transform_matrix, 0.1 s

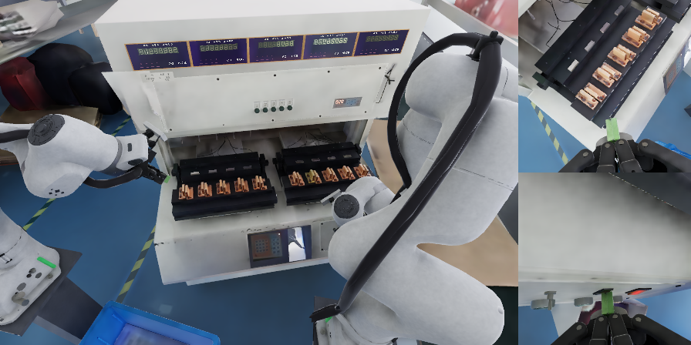R 406 -520 -88, 43 -27 -86, 53 -70 48, 0. L 261 110 215, 50 -23 -83, -42 -91 0, 0. Camera -229 -271 772, 71 13 -70, 18 -98 0
right matrix: 0.734 0.525 0.431 0.406 0.661 -0.699 -0.273 -0.520 0.158 0.485 -0.860 -0.088; gripper: 0.000
left matrix: 0.755 -0.422 0.502 0.261 -0.354 -0.906 -0.231 0.110 0.552 -0.004 -0.834 0.215; gripper: 0.000

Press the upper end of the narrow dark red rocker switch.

right matrix: 0.735 0.526 0.428 0.410 0.660 -0.701 -0.272 -0.518 0.157 0.482 -0.862 -0.091
left matrix: 0.755 -0.423 0.501 0.261 -0.355 -0.906 -0.230 0.110 0.551 -0.004 -0.834 0.215
